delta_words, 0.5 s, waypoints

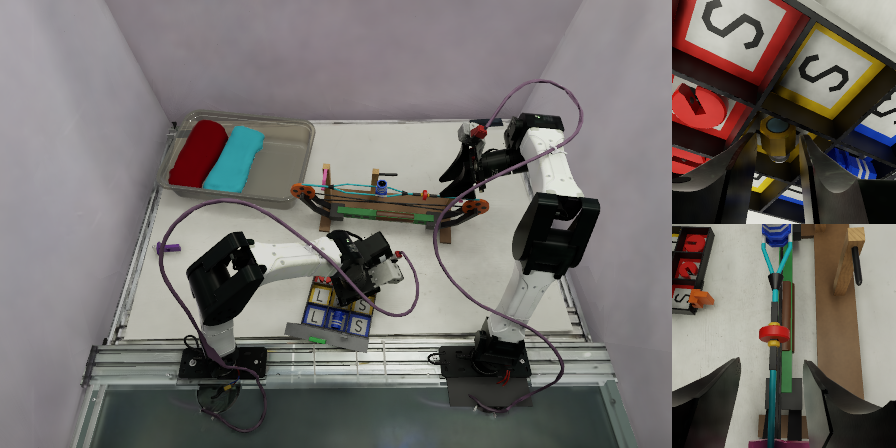R 243 733 535, -92 39 8, 13 9 99, 43. L 7 916 328, 16 99 5, 30 0 -95, 29. Camera 944, -2 86 51, 100 2 0

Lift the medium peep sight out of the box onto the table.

R right 0 open 1 L left 2 up 45 near 2 tipaway 0 close 1
